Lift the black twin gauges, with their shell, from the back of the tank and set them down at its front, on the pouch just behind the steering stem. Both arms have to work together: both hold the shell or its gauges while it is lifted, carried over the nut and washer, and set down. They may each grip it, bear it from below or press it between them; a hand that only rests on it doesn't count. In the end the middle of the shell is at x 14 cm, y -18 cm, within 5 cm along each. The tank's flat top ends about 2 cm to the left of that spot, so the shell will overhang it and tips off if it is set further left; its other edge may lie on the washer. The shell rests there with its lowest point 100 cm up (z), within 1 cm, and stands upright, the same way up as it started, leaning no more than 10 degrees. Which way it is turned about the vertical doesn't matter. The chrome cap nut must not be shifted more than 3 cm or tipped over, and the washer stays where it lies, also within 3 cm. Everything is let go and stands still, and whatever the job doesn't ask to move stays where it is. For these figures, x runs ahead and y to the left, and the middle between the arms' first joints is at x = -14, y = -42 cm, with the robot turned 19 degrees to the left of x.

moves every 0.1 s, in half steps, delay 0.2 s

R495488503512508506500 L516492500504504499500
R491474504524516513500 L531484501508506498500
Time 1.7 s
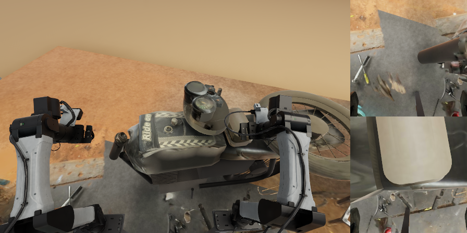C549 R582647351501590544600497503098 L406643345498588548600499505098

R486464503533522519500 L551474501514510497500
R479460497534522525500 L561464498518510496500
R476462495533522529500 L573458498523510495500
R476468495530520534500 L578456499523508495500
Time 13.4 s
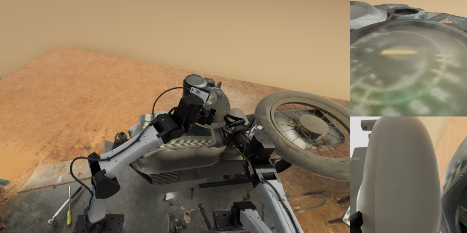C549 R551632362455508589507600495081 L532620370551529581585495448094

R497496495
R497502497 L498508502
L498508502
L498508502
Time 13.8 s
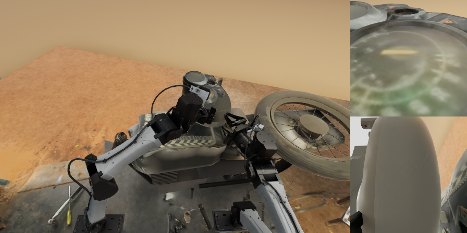C549 R551629361453505588507600498081 L532618369552527581585497447094

L501508504
L501508504
R502504502 L501508504
R502504502 L501508506
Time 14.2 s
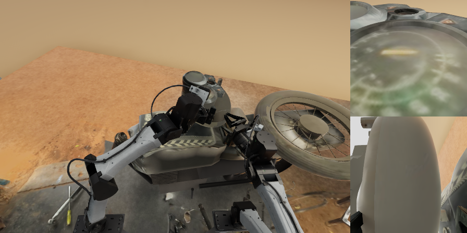C549 R550629361452505588506600498080 L531618369552528581585497447094

R502504502 L501508506
R502504502 L501508504
R502504502 L501508504
R502504502 L502508502
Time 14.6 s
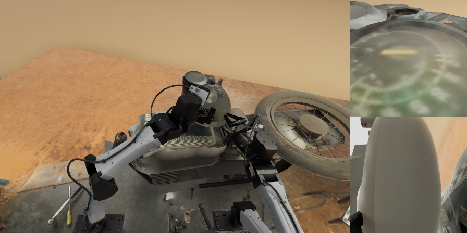C549 R550629361452505588506600498080 L531618369552528581584497447094

R487502497 L487508497
R472502492 L472508492
R449502483 L447508483
R433500478 L431506477
R426500474 L424506472
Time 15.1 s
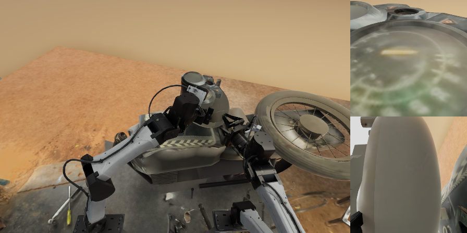C549 R544630359452506588506600497080 L525618368552529580584496446094

R424500474 L422508473
R440500481 L435508478
R439500483501504496490 L438508479
R431502487501504496490 L432508481
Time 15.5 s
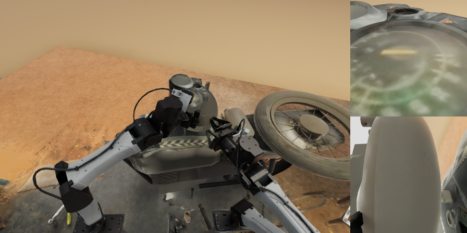C549 R532629354451505587505600497080 L514618362552529580584496446094

R425502486501504496490 L425508478
R423498485503506495490 L423506477
R422496483503506493490 L422504475
R422498483503506493490 L422506475
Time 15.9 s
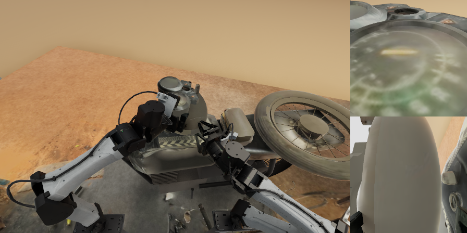C549 R520630350450505587505600497080 L501618359552530580584496446094

R422498481503506493490 L422508475
R422500481501508494490 L422510475
R424502483501508494490 L425510476
R424502483501508494490 L427512476
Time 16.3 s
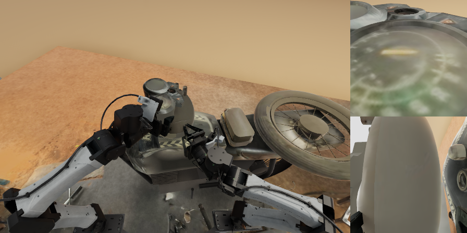C549 R504629344450504586505600498080 L485617353552529580584496446094

R426504482503508493490 L427514478
R437504486503508493490 L440514481
R440506487501508494490 L443516482
R437508486501508494490 L438520481
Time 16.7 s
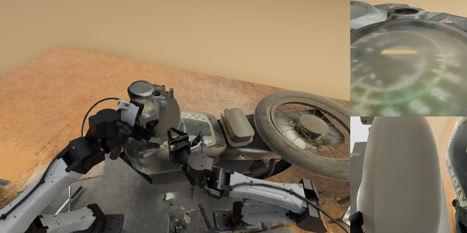C549 R492629340449504586505600498080 L473617349552528581585496447094

R442518487503508495490 L445530482
R450528489503508495490 L454536486
R477538497501510494490 L478548495
R495544503501510494490 L497554503
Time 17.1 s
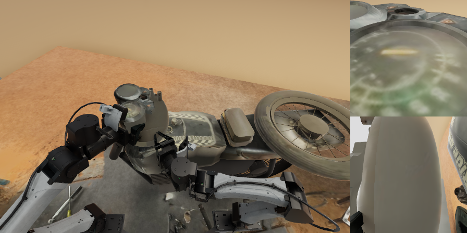C549 R480631336449504586506600499080 L461620345551528581585496447094

R504546507501510494490 L508556506
R508552508501508496490 L510562510
R510556508499508496490 L511564512
R510552508497508497490 L510562510495502503490
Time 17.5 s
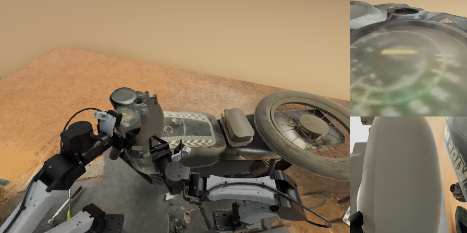C549 R479635336449503586508600501080 L459623345552525582585496447094

R510542508497508497490 L509550510495502503490
R508540508498508498490 L509548510495500503490
R508540506498506498490 L509548510495502503490
R510538506498506498490 L508546508495502503490
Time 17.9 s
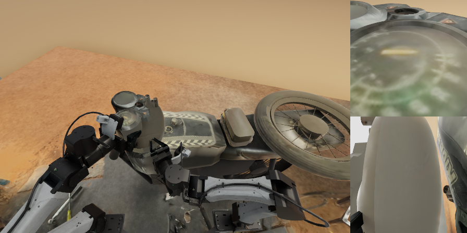C549 R479639336450504586508600501080 L460627345552525582585495447094

R510536506498506498490 L508544508495502503490
R510536506498506498490 L508544508495500503490
R510536506498506498490 L508544508495502503490
R510534506498506498490 L508542508495502503490
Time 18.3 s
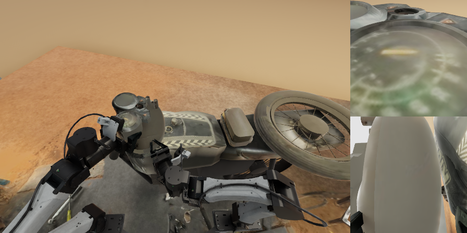C549 R479641336450504587508600500080 L460629345552525582585495447094

R510530506498506498490 L508538508495502503490
R510526506498506498490 L508536508495500503490
R510526506498506498490 L508534508495500503490
R510524506498506498490 L508534508495500503490
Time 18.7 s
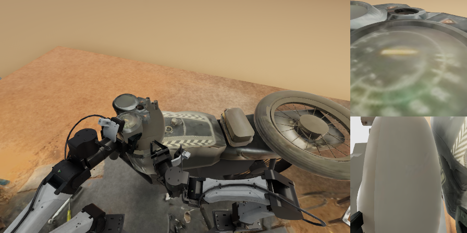C549 R479642336450504587508600500080 L460631345552525582585495447094

R510522506498506498490 L508530508495500503490
R507518505499506496490 L508528506
R507516505 L508524506
R505514505 L507524505
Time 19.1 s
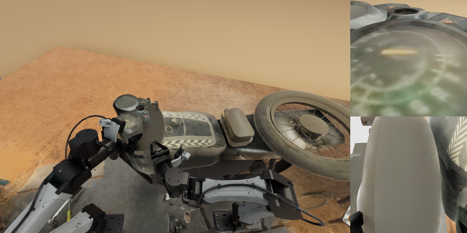C549 R479643336450503587508600500080 L460632345552526581585496447094

R505514505 L505524505494500501490
R505514503 L505522503494500501490
R503514503 L505522503494500501490
R503514503 L505524503495500503490
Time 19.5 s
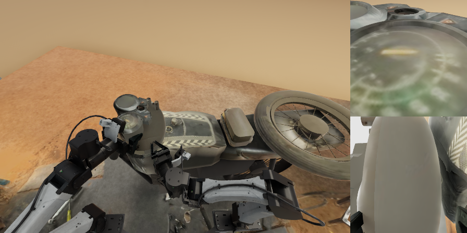C549 R479643337451503587508600501080 L460631345553525581584496447094

R503514503 L505524505495500503490
R503512503 L505524505495500503490
R502512502 L503524503495500503490
R502512502 L503522503495500503490
R502512502 L505524503495500503490
R502512502 L505524505493500504490
R502512502 L503524505493500504490
R502510502 L503522503494500501490
R500510502 L502520502
R500510502 L503522503494500501490
R500510500 L503524503493500504490
R500510500 L503524503493500504490
R500508500 L503522503494500501490
R500508502 L503522503494500501490
R500508502 L503524503493500504490
R500508500 L503524503493500504490
R500508500 L503524503493500504490
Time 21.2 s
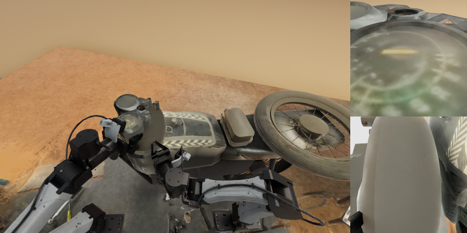C549 R480643336452503587507600500080 L460631345553525581584496446094

R500506500 L501522504494500501490
R500506500 L501522504494500501490
R500506500 L503524503493500504490
R500506500 L501524504493498504490
R500506500 L501524504493498504490
R500506500 L501522504494500501490
R500506500 L501522504495500503490
R500506500 L503524503493500504490
R500504500500500500519 L501518504494500501514
R500502500500500500519 L500512502498500500505
R498498498503498495514 L500506500
R489492496509494484500 L500512498491498496500
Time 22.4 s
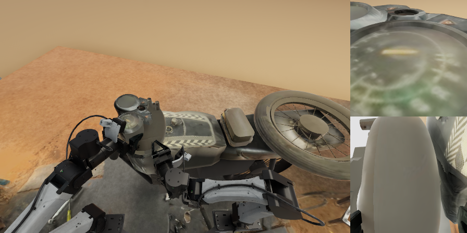C549 R481644337455503589498600496097 L460630346553522582584501446097

R485492495512490479500 L500514498488498492500
R484492493511490477500 L500516498486498491500
R482492494513490476500 L502516498486498491500
R482492494513490475500 L502518500485498489500
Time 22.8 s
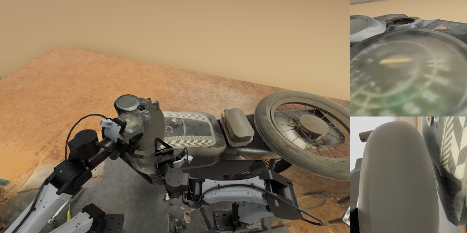C549 R482644338456503590495600494098 L460630346553521582584503446098

R482492494513488475500 L502518500485498489500
R482492494513488475500 L502518500485498489500
R485492495511490477500 L502518500485498489500
R489492496512494479500 L502516500485498489500
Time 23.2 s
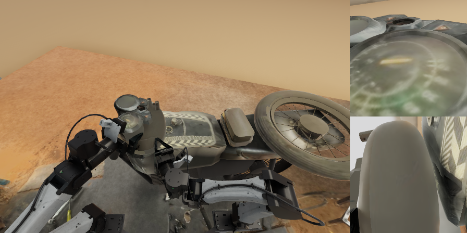C549 R481644337454503589497600495098 L460630346553521582584504445098

R494492499511498483500 L502514500488498491500
R498492500507500486500 L500508500492498494500
R498492500506500490500 L500504500495498495500
R498492500
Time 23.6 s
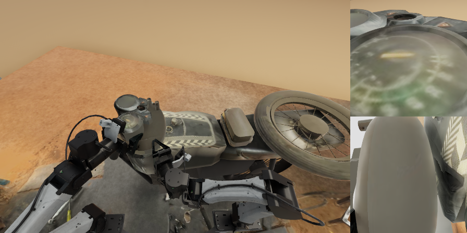C549 R480644337452504588505600498098 L460631345553523582584498446098

R500494500
hold
hold
hold
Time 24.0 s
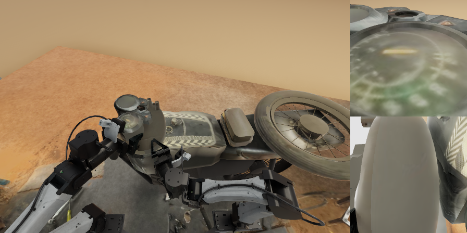C549 R480644337452503588508600500098 L460631345553524582584496447098

R506498490 L491498486
R512498479 L484496475
R519500465 L472494457
R528500453 L466488448
